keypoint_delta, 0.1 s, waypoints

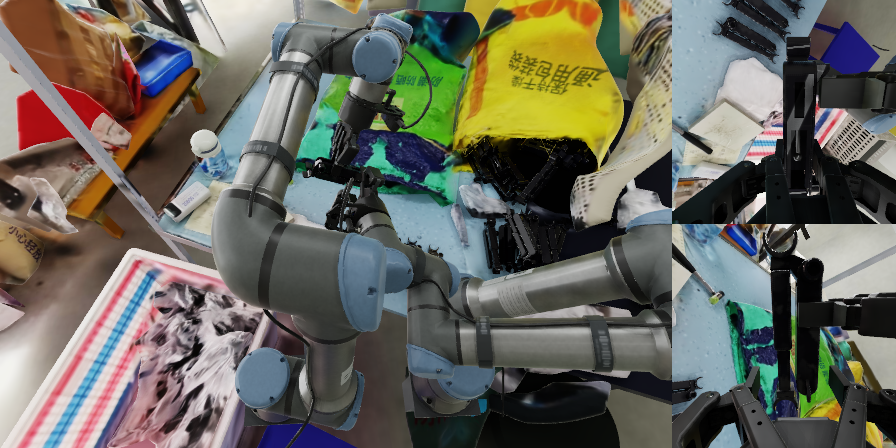R 39 692 524, -15 37 92, 38 -84 40, 71. L -15 661 546, -37 84 -39, 15 -36 -92, 29. Camera 1013, -2 86 51, 100 2 0

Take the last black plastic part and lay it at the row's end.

R504502512500495503498502498 L500500499496510528504489475
